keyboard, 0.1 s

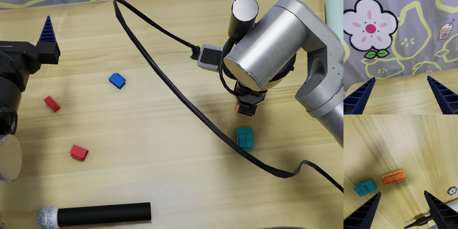R 160 796 288, 2 99 16, 30 -16 94, 87. L -270 667 359, 4 28 96, 100 -1 -4, 103. Camera 892, 0 96 27, 100 0 0

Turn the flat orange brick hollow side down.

R> d1 f1 q1 x1
